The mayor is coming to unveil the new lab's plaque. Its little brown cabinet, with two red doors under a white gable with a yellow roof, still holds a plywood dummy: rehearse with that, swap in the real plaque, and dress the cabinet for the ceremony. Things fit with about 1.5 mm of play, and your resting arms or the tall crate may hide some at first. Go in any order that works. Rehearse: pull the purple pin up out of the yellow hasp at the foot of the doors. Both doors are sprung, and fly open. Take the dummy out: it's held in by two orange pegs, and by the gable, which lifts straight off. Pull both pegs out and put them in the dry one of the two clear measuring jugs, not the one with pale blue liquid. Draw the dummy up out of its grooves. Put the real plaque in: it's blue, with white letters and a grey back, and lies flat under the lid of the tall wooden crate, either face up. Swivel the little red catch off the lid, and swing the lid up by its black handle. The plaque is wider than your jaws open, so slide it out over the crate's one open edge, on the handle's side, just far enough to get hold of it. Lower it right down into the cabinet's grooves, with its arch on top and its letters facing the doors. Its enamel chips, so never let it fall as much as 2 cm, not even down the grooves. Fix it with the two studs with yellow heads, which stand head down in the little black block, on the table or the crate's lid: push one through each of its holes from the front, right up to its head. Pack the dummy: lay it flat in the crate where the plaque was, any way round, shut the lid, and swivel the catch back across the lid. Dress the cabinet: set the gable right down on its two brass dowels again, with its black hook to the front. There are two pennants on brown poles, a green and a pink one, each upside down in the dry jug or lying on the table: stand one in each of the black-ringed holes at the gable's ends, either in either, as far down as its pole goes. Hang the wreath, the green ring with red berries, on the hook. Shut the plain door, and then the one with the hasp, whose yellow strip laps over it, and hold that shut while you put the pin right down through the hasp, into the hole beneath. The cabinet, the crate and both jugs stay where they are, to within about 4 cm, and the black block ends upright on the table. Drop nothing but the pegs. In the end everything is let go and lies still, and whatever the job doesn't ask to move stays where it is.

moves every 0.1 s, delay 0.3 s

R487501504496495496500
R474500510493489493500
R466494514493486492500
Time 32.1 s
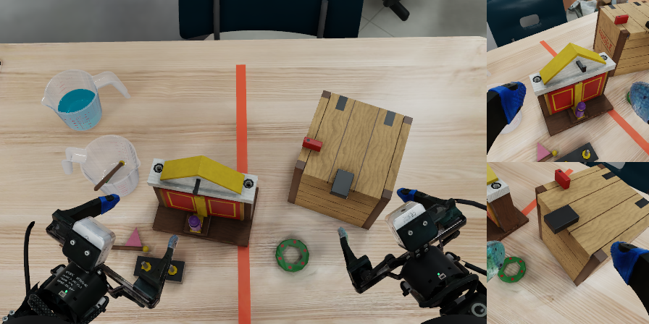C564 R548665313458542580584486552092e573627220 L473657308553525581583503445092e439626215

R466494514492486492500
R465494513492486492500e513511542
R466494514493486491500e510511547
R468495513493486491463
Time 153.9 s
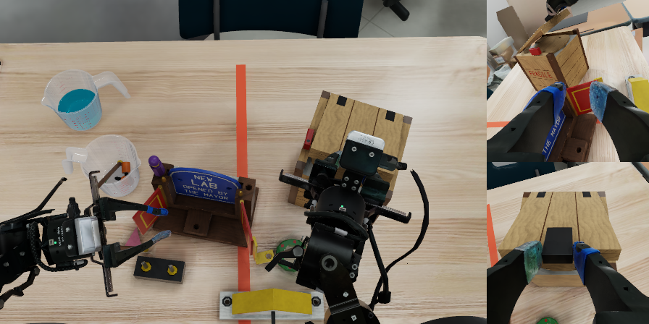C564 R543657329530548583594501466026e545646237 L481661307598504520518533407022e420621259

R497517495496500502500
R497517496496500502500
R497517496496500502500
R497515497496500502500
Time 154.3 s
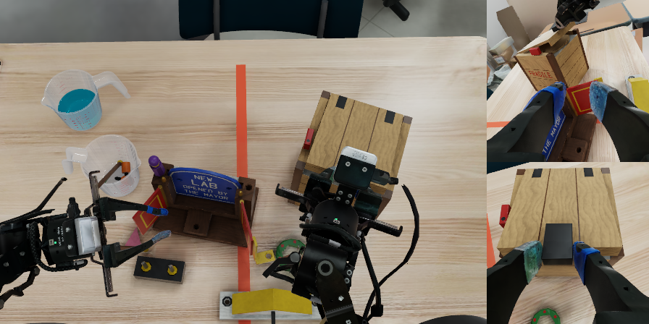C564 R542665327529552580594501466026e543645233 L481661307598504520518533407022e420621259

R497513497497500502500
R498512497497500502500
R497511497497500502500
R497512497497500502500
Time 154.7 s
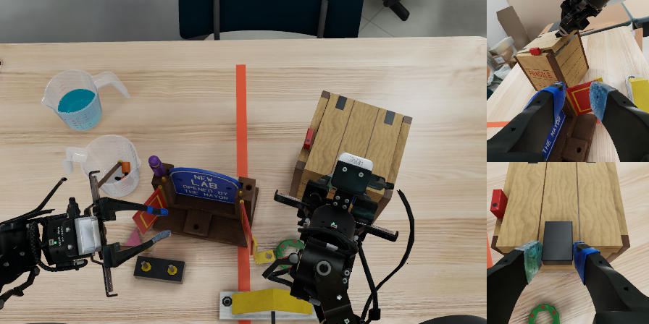C564 R542670326529555579594500466026e542644233 L481661307598504520518533407022e420621259

R497510497498500502500
R498507497
R498505498
R498505498
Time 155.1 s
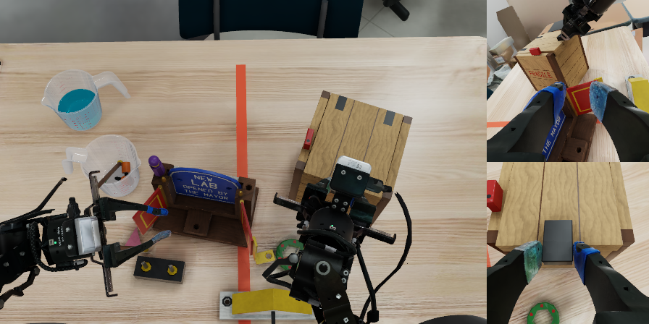C564 R542672326529555578594500466026e542644233 L481661307598504520518533407022e420621259

R498504498
R497504498
R498504498
R498504498
R498503498
R498503498
R498503498
R499503498
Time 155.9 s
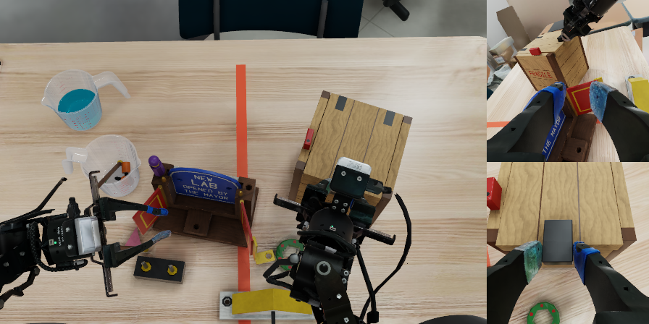C564 R542673326528556578594501466026e542644233 L481661307598504520518533407022e420621259

R499502498499500501516
R499502498499500501516
R502496502501499498510
R502495503
R501496502
R501497502
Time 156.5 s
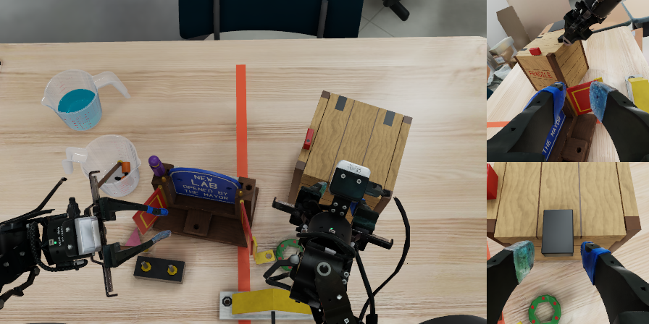C564 R541675324527559576594502465041e542644233 L481661307598504520518533407022e420621259

R501498501
R494488491499499500500
R487477482498497500500
R483478499495493502500
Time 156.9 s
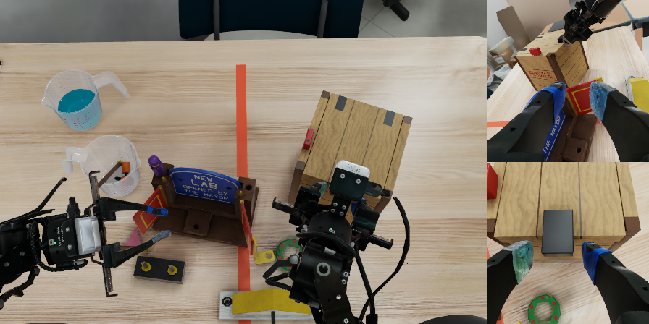C564 R541675324527559576594501465042e542644232 L481661307598504520518533407022e420621259

R484483520492491503500
R488484525494492502500
R491489526495494502460
R490494530493493501460e507505547
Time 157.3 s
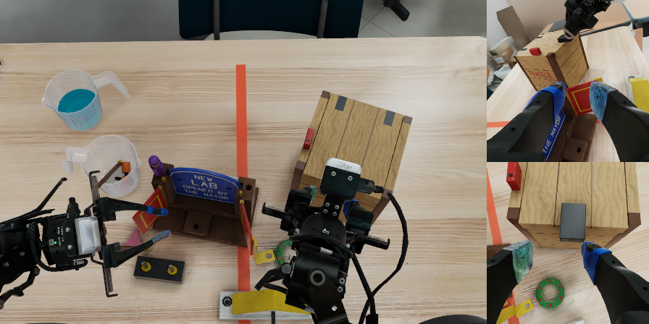C564 R535669322521565573596499473042e542644233 L481661307598504520518533407022e420621259

R489494535492492501474e510502553
R495497521496495500494
R495502521495495500500
R492506527492493501500
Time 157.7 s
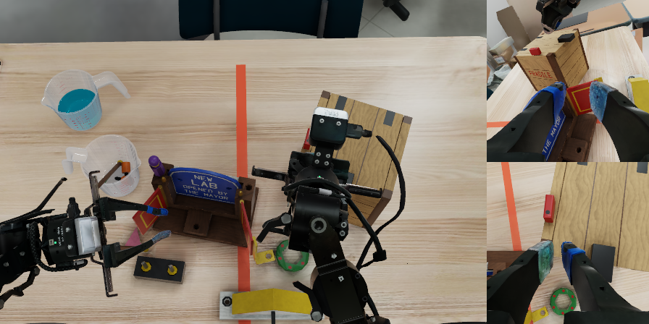C564 R530664334512571569599500483003e542647250 L481661307598504520518533407022e420621259

R493502533493493501500e509489543
R492508526492493502500e512488537
R497513523492493500500
R499515514494496500500
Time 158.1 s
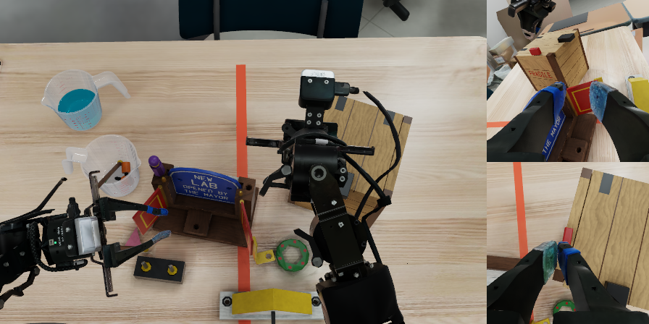C564 R527664344504576565600500493000e543646264 L481661307598504520518533407022e420621259

R501514506497498500500
R501515501e512498502
R502515499e513499501
R510512497
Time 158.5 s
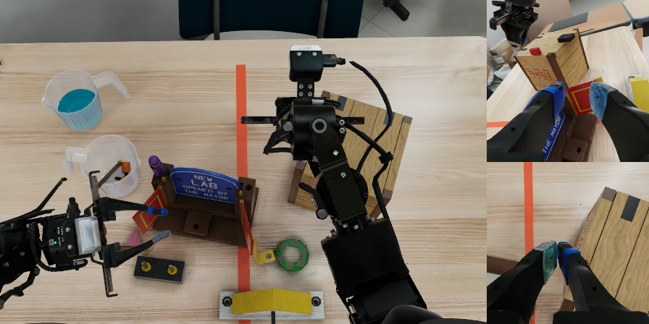C564 R524668352499581558600501501000e545642275 L481661307598504520518533407022e420621259

R513508496
R516506493
R519501494
R520502492
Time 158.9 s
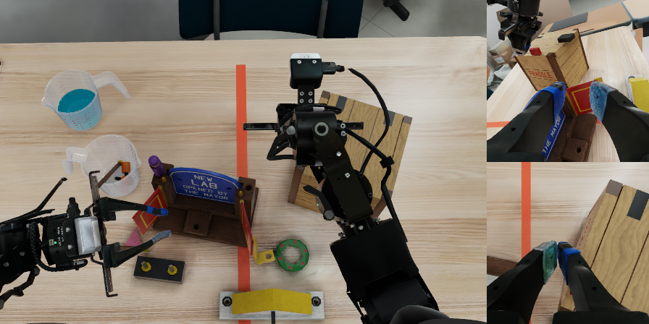C564 R525672352498582557600501502000e548642274 L481661307598504520518533407022e420621259

R517502491e517499493
R512501491e515499493
R510501491
R504502492
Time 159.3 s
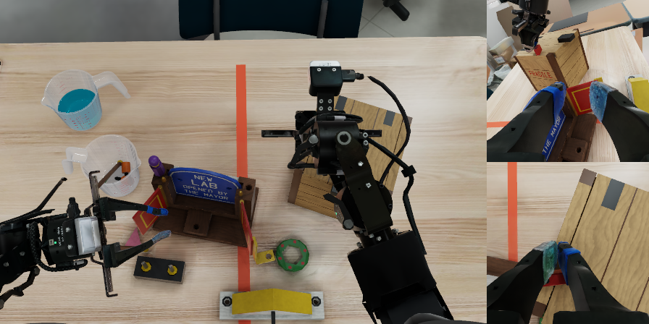C564 R532673350498582558600501502000e553643271 L481661307598504520518533407022e420621259

R502504494
R503494499
R506484501
R505487502
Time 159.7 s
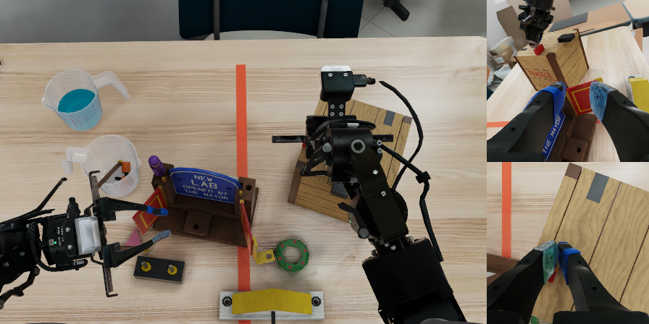C564 R535672348498581559600501502000e557643269 L481661307598504520518533407022e420621259

R503493503
hold
hold
hold
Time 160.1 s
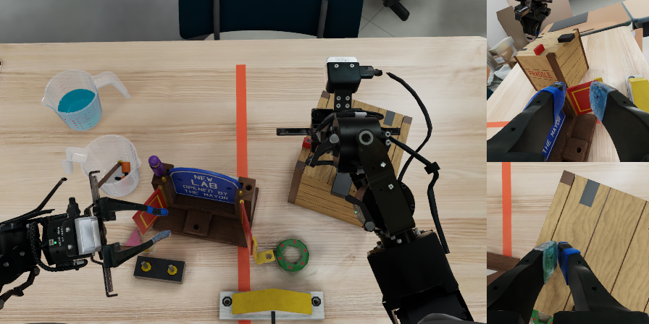C564 R536669348498582557600501502000e558642271 L481661307598504520518533407022e420621258

R488489489501493500500 L493489502499498500500
R475479479502486501500 L486478503499496501500
R469480476504483502500 L485478502499497502500
R472486476503485501500 L488483500499498502500
R475491476502487501500 L490485500
R474493476502487501524e511499491 L494492499
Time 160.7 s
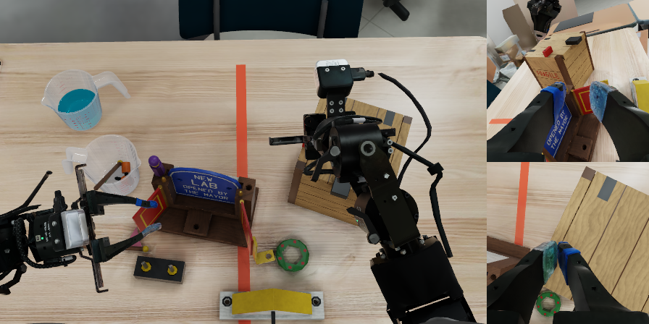C564 R531663343491581558599502513000e559642269 L477656308597504523521532408022e417617257

R474497473502487501524e512498491 L499498499
R475498474502487501515
R474501474502487501500
R473504475503487501500
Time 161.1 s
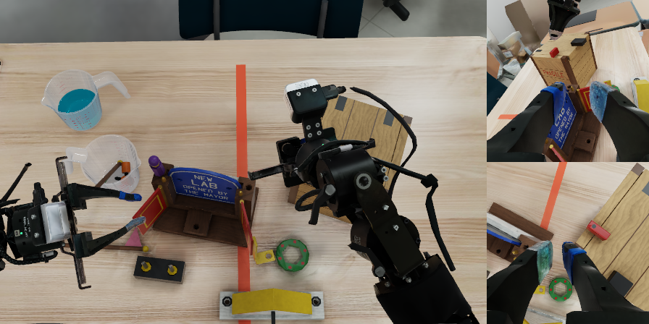C564 R520660333478579558595503532015e561643265 L474651308597506525522532408022e415612255

R474506475502487501500
R475509476502486501500
R475511477502486501500e506499491
R477513477502487500500e504499493
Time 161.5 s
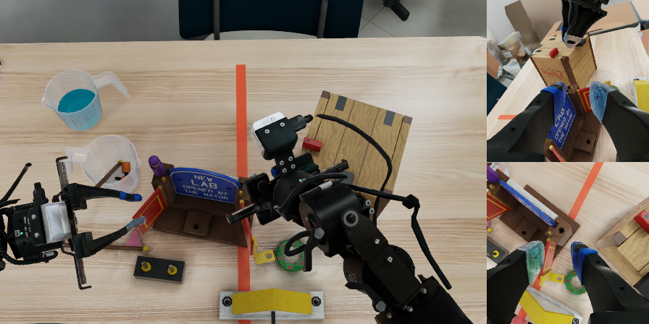C564 R510661322466577554587504549023e563643260 L474651308597506525522532408022e415612255

R477516479502487500500
R477521480501487500500
R479523481501488500500
R479525483501488500500
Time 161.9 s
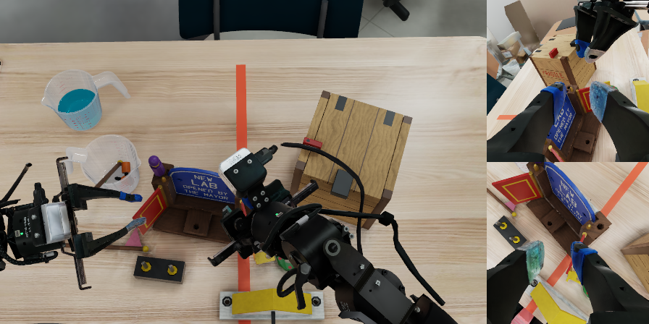C564 R500665312455574549576503565023e565643256 L474651308597506525522532408022e415612255

R480528485501487500500
R480529486500487501500
R481530489500488501500
R482531492501488500500
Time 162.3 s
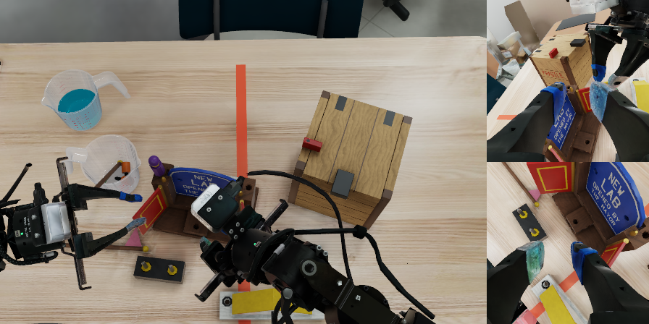C564 R492674305446573542563501578023e564643254 L474651308597506525522532408022e415612255

R485528494501489500500
R488522495501492500500
R491518498501494500500
R492515499500494500500
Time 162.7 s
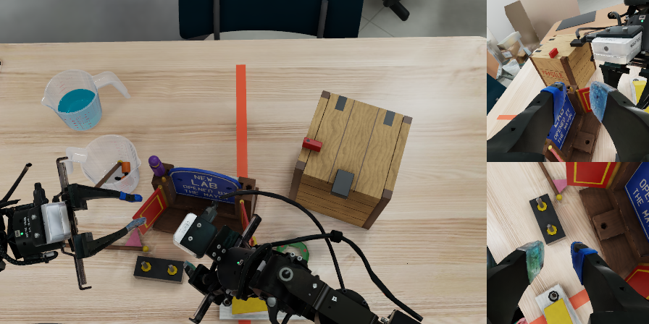C564 R485686300439572532548502588023e563644255 L474651308597506525522532408022e415612255

R494513500501495500500 Le499496503
R494510499501496501500 Le499495503
R494509499
R495507500501498500500 L499498501
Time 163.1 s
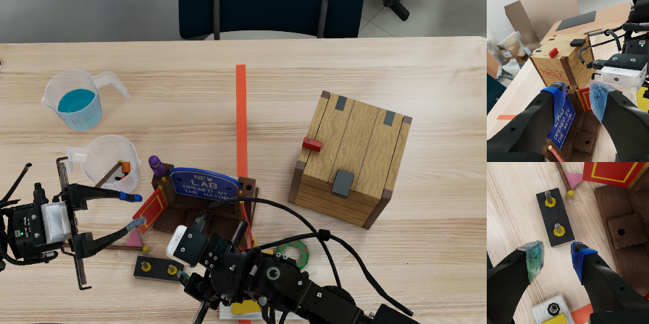C564 R482693299436572527540501592023e560645257 L474651308597506525522531408022e415612255

R495506500501497500500
R495506499500497500500
R494506500501497500500
R495504500
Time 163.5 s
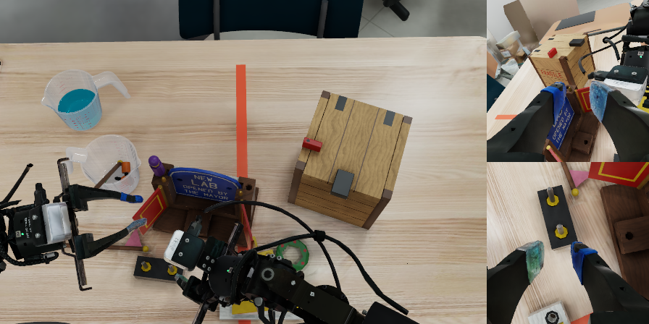C564 R480696298435571525537501593023e559645258 L474651308597506525522531408022e415611256

R497501500
R498500500
R497499500
R498499500
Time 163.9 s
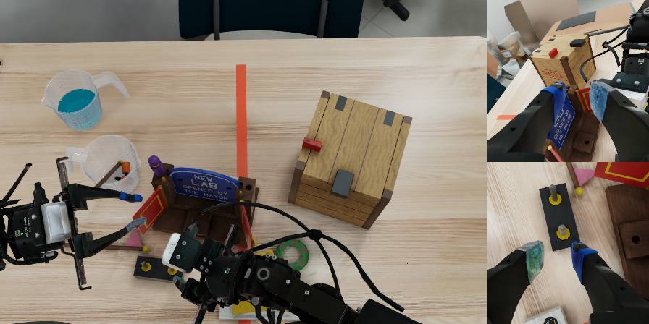C564 R479699298434572524535501594023e558645259 L474651308597506525522532408022e415611256

R498499500
R498499500
hold
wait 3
R495506503
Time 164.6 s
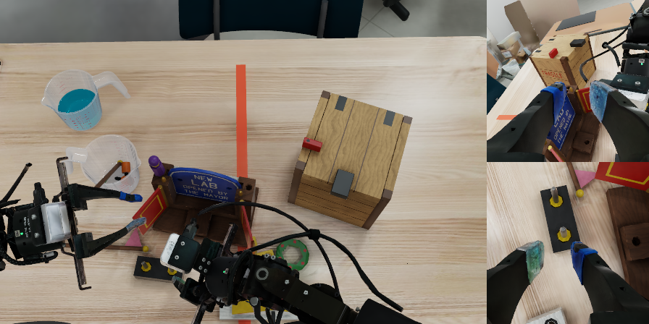C564 R479698298434571524534500594023e557645259 L474651308597506525522532408022e415611256

R491512506
R490515506
R491516505
R494510503
R499504501
R501501500499500500477
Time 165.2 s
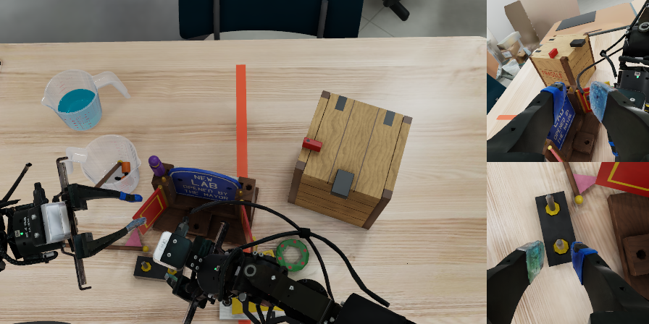C564 R475702300433571524534500594023e553646261 L474651308597506525522532408022e415611256

R501500500499500501477
R501500501500500501491
R501500501500500500495
R501500500500500500495
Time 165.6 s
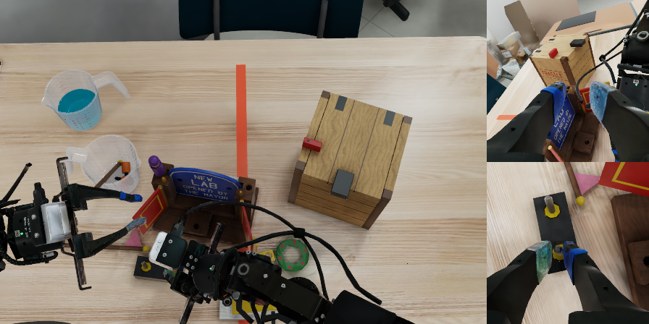C564 R474704300434571523533501594008e551646262 L474651308597506525522532408022e415611256

R501500500500500500495
R501492500
R500484500
R500479500
R500479500
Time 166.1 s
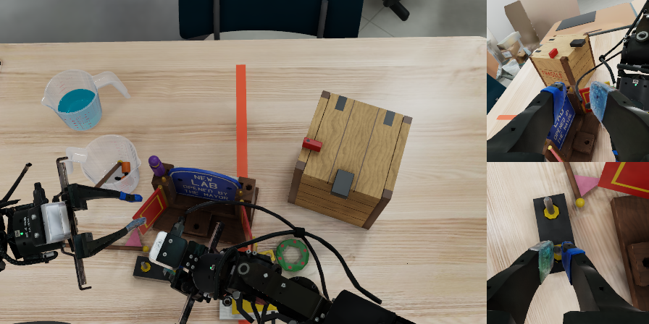C564 R474704300433571523533501594006e551646262 L474651308597506525522532408022e415611256

R501488500
R500496500
R502501500
R502501500
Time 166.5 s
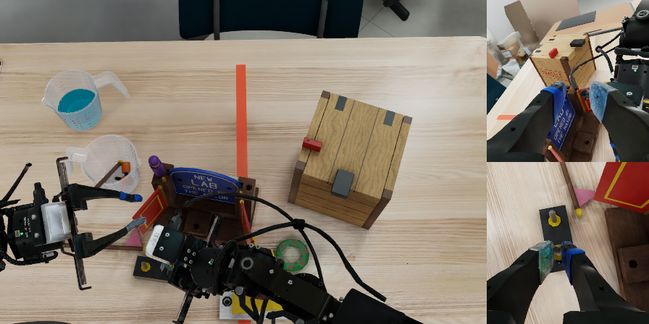C564 R473696301433570523533500595006e553646262 L474651308597506525522532408022e415611256

R502501500
R502501500
hold
hold
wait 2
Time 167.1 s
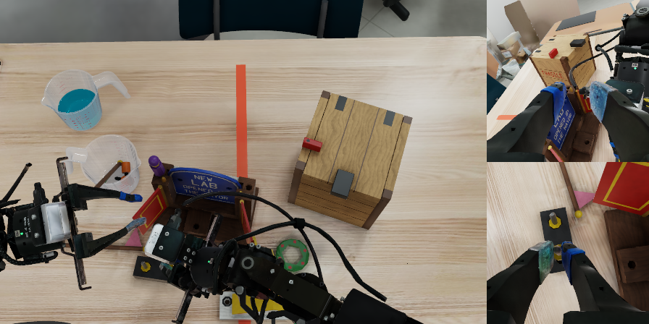C564 R473696301433570523533500595006e554646261 L474651308597506525522532408022e415611256

R506488492496503503495
R512477485492505506495
R511478487493505506495
R509473493493505507495
R509468494491506508495
R508473497494505507495
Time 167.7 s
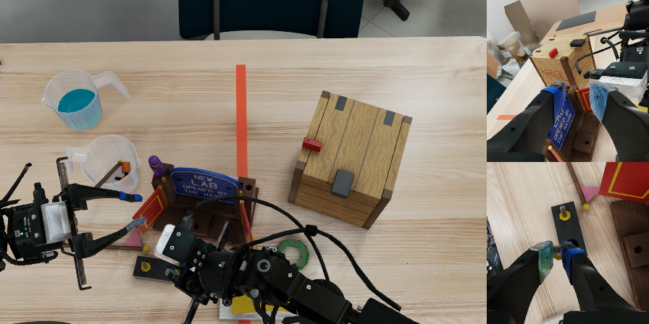C564 R477691297431569520537509593006e558645258 L474651308597506525522532408022e415611256

R507472500493505507495
R508468502490507508495
R506474505494505507495
R506476505493505507495
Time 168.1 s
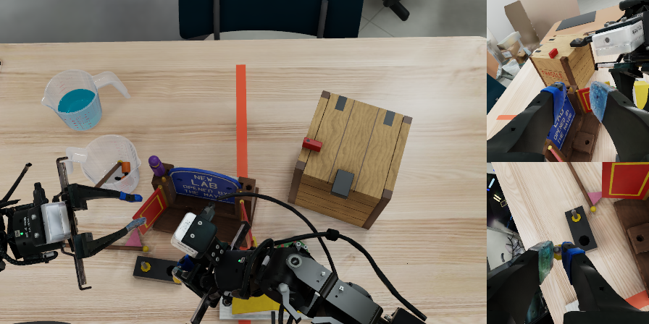C564 R481680294426564517542525588006e563644254 L474651308597506525522532408022e415611256

R508471507490507508495
R505477507494505506495
R505478509493505506495
R507472512489507509495
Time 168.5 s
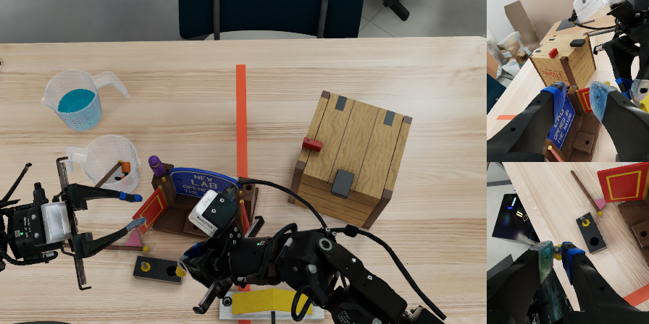C564 R483669296420559515545541579006e566643253 L474651308597506525522532408022e415611256

R506479512495506506495
R506482512494505505495 L503500499505494499500
R507476515489506508495 L506500498510489497500
R509472524490509510495 L509503493510489497500
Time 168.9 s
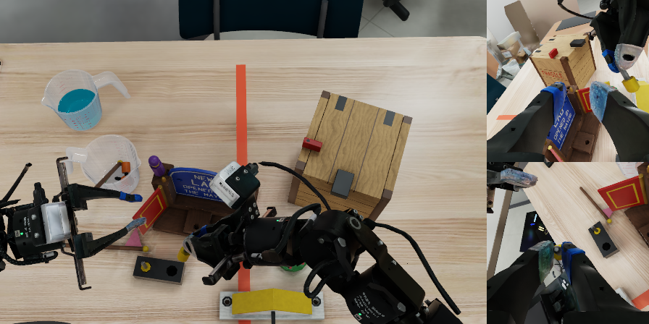C564 R486659299416552515546556569006e567642254 L474651308597506525522532408022e415611256

R508475522489509511495e488505506 L509503493510489497500
R508479522488508511495e483506506 L509503493510489497500
R507482522489508510495 L508503493509490497500
R505489517492506506495 L507503494505493497500
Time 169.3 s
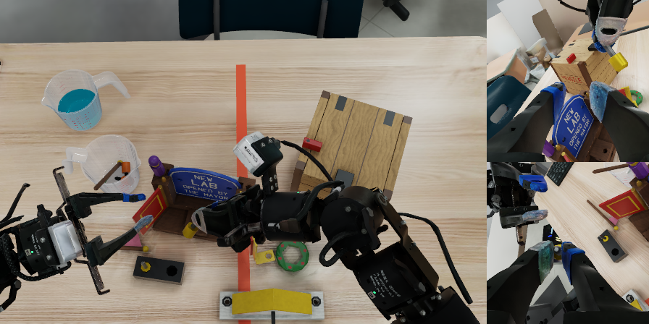C564 R489649305412545515545570556006e566642256 L476650308592497539536545418022e415611254

R501496507497502503495 L507503495506492497510
R499499502e486505499 L508502496510489496510
R498499501e485505498 L510502494511489495505
R498499501 L509503494510488496500
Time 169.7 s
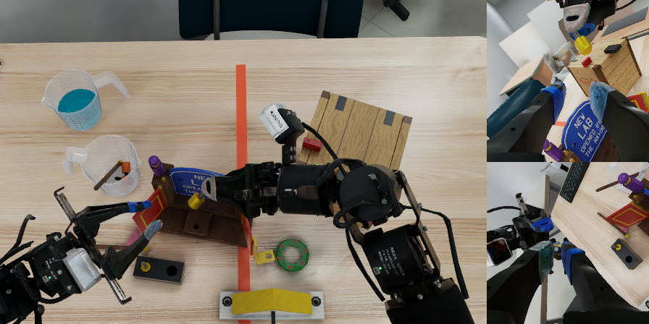C564 R492644312409538518542581542006e562644258 L478650306586488550548555431024e416613252

L508502495511488496500
L509502495511489496500
L506503497506493498500
L505502498506493498500e513517483
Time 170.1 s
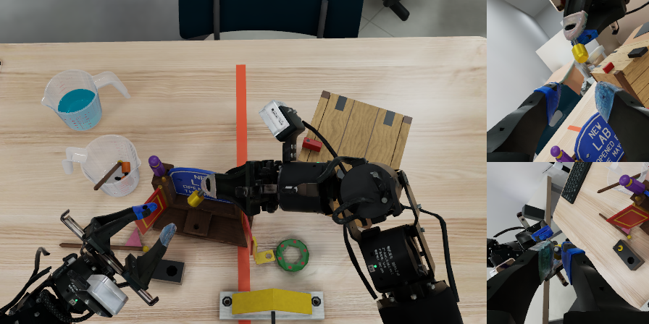C564 R491643312409537517541581542006e559645258 L481649305575474561561562451031e418620250

L505500499509491497500e518522478
Re493502499 L503502500505491497500
Re493502499 L503502499506491498500
L504500500510489497500
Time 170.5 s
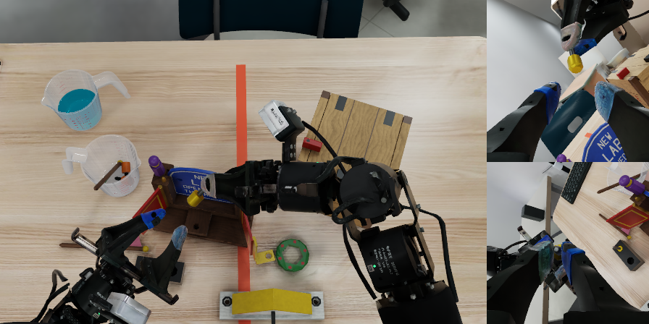C564 R491643312409537518541581542006e559645258 L484649304567462564568566467031e423627246

L503501500506491497500
L499503501501495499500
L498503500e505502494
L500502499
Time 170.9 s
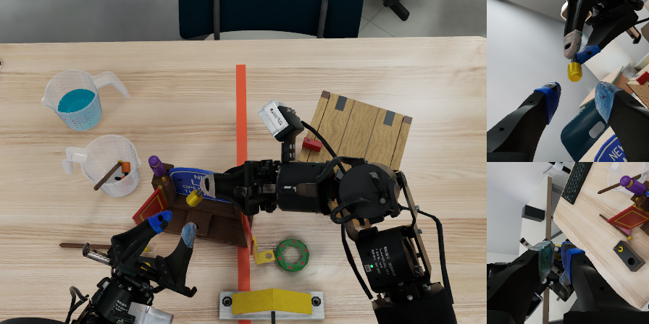C564 R491643312409536518540581542006e557645257 L486648304557452566574566484031e431635240

L501502499
L500502499
hold
hold
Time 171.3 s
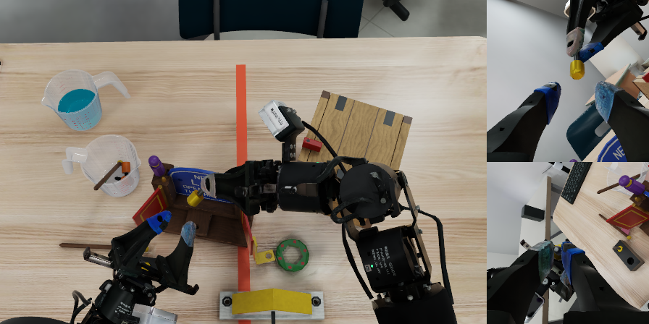C564 R491643312409537518541581542006e557645257 L486648304555451567574566487031e434636237

hold
hold
hold
L504498504
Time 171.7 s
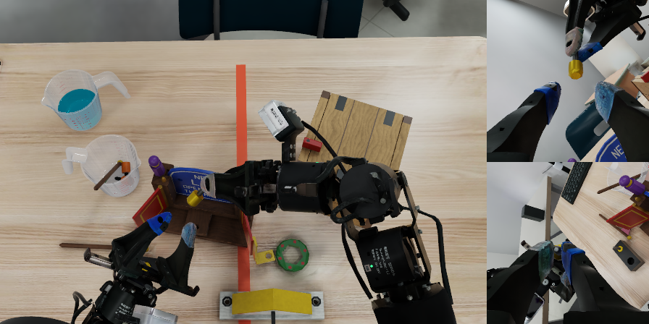C564 R491643312409537518541581542006e557646257 L486649304555451568574566487031e434636237

L507495508500501501500
L507493509
L504493505e508504493
L504495504e511505490
L501495506
L503495506500500500500
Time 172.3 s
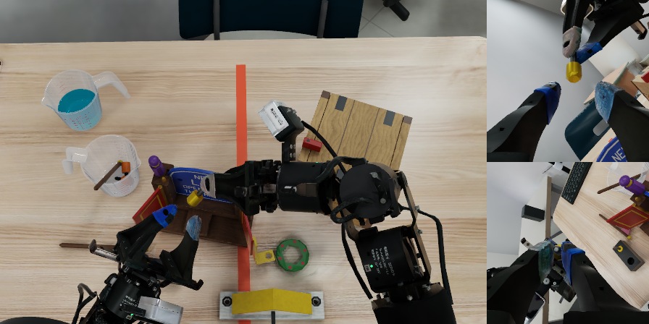C564 R491643312409537518541581542006e557646257 L488648306557453567573567485031e435637238

L504494505
L504493506e511505493
L503495504e514506490
L498497503
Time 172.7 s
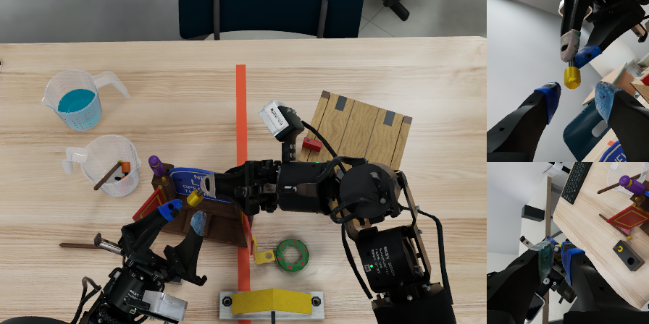C564 R491643312409537518541581542006e557646257 L489647308557453568573567485031e438638236

hold
L500498500501500500469
L500498499501500500469
L501499499500501501483
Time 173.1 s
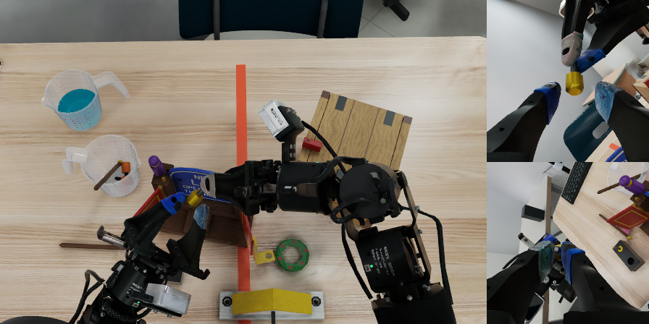C564 R491643312409537518541581542006e557646257 L490646310557453568573567485031e441640234

L501499499500501500486
L501498499501500500486
L501499499501500500486
hold
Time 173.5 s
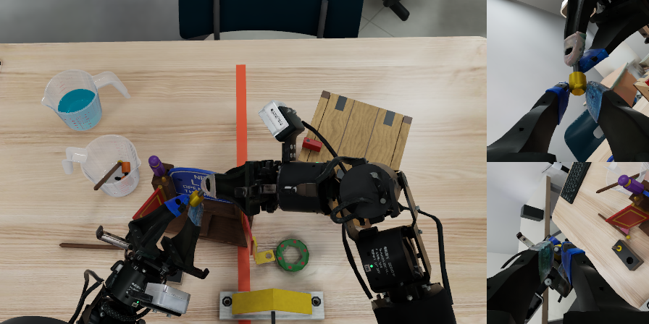C564 R491643312409537518541581542006e557646257 L490646310557453568573567485015e441639234

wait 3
R500500500500500500518
R500500500500500500518
R500500500500500500512
L498500503
L498500502
L498500502
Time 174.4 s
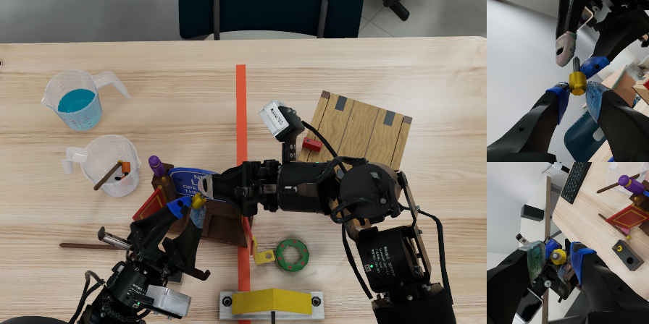C564 R491643312409537518541581542022e557646257 L491645309558453566572568485015e441639234

L499501502
R514495497
R527489494
R524493497
R509498499 L497510503497495505490e510501489
R501500498 L494520505494489510490e514501483
